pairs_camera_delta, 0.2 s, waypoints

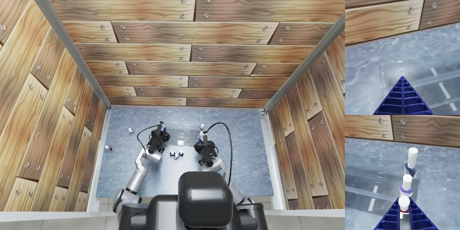R 189 154 1251, -10 -45 89, 99 -14 4, 16. L -52 91 1318, 27 -50 82, 95 27 -16, 0. Camera 1302, -2 -45 -89

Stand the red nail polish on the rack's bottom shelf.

R: position x=+0 y=+10 z=+15 rotation rx=-0.3 ry=+0.9 rz=+1.1 grip=-16 | L: position x=-1 y=+4 z=+3 rotation rx=-0.9 ry=-0.6 rz=-0.7
